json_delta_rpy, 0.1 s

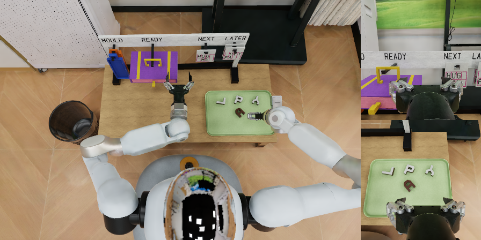R 434 -353 359, 35 0 -94, 1 -100 0, 101. L 611 48 492, 100 1 -9, 1 -100 0, 95. Camera 32 32 1584, 29 1 -96, 0 -100 -1

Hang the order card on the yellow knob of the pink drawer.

{"right": {"grip": 1.00}, "left": {"position": {"x": 3.3, "y": -22.8, "z": -2.2}, "rotation": {"roll": 0.4, "pitch": 0.3, "yaw": -0.1}, "grip": 0.95}}
